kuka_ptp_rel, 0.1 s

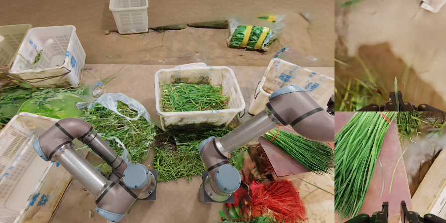R joints 21 -48 58 -99 -90 21, 400 -879 550, 0 0 -100, 100 0 0, 20. L joints 144 -14 143 -218 -90 20, 46 503 94, 0 0 -100, -56 83 0, 5. Camera -174 49 1438, 54 3 -84, 3 -100 -1

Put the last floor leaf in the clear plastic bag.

R: GRIP(19.6)
L: PTP_REL {A1 0.07, A2 -4.94, A3 0.19, A4 4.74, A5 0.00, A6 0.07}
L: GRIP(3.7)
